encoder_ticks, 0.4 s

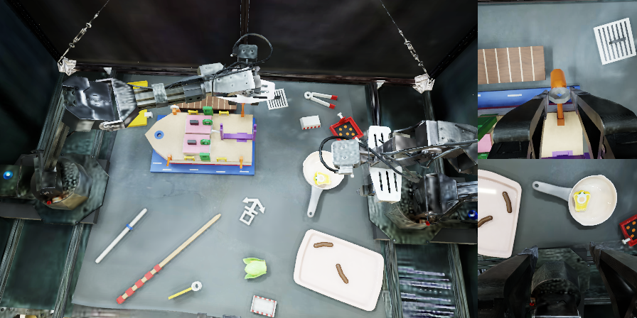R joints -5 -39 35 1 83 -4, 13 -276 233, 1 17 -99, 100 1 1, 57. L joints 22 36 -27 22 73 -76, 272 -6 106, 38 2 -92, 2 -100 -1, 22. Camera -208 -18 899, 35 2 -94, 6 -100 0
1989,1609,2441,2057,2995,1999,57,2300,2461,1738,2304,2881,1187,22

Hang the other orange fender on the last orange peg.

1989,1609,2441,2057,2995,1999,58,2292,2456,1751,2306,2875,1176,10
